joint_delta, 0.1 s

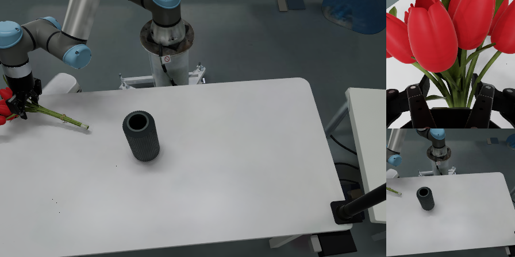R joints 79 -112 -112 -27 92 73, 583 -245 66, 32 -3 -95, -94 -11 -31, 62. Camera 871 486 987, -43 -18 -88, -40 92 1

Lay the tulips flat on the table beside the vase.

R500496499505500499462
